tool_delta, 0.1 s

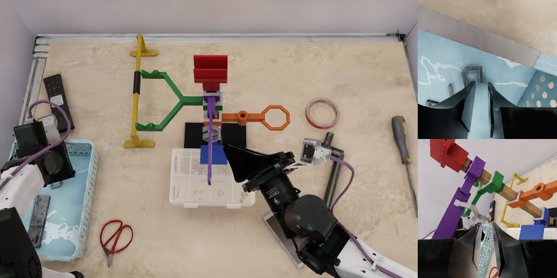R 41 705 284, -44 -9 89, 52 79 34, 17. L -392 955 327, -13 89 45, 96 -1 29, 17. Camera 983, -2 92 40, 100 2 0

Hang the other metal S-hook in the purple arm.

R500500500500500500501 L505500509500503499499
